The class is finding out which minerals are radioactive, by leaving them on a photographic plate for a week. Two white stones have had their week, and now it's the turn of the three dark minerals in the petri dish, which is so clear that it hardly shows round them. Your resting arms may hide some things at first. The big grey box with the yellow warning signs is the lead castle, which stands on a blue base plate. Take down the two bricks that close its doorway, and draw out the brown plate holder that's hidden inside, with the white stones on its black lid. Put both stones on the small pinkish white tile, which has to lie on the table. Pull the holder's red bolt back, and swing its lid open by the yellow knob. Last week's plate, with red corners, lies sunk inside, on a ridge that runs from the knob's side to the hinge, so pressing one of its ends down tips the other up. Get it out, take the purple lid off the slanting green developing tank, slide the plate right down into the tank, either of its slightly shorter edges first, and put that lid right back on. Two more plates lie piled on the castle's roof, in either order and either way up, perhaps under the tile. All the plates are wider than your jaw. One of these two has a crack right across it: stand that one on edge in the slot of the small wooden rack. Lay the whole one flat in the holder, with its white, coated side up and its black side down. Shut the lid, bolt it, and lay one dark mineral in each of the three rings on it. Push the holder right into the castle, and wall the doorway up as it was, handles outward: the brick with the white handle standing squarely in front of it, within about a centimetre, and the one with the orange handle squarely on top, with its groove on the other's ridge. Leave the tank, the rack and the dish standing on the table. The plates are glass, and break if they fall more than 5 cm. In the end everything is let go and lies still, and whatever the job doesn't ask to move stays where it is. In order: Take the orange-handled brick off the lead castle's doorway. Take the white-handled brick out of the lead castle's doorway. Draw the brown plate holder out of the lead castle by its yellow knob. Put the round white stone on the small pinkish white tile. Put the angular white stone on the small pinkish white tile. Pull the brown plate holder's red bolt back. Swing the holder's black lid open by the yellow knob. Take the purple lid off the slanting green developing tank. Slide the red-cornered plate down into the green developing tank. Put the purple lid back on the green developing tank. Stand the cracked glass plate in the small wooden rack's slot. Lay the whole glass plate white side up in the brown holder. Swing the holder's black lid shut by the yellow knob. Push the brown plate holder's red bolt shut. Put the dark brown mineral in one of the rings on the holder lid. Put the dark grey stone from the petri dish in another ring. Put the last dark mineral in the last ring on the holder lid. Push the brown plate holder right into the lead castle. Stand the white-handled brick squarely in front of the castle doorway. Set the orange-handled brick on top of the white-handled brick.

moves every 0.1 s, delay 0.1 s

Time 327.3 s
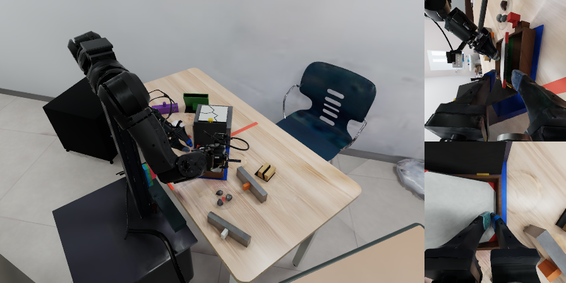C543 R512698437508581558599498489000e481630368 L485686443578537450459591503026e401635478

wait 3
L506504496
L511508493
L515508489
L516509488
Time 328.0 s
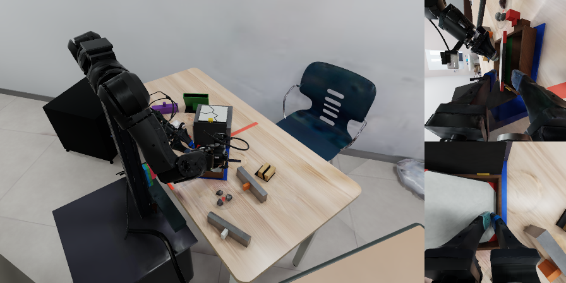C543 R512698437507581558599498489000e481630368 L489689441578538450458590503026e405636476

L516507489
L513505490
L507503495
L502501497
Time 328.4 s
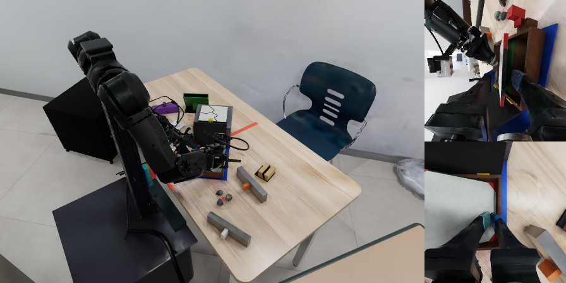C543 R512698437507581558599498489000e481630368 L494691438578538450458591503025e410638473

L500500499500501500475
L500500499500501500475
L500499499500501499488
L500500498500501499495
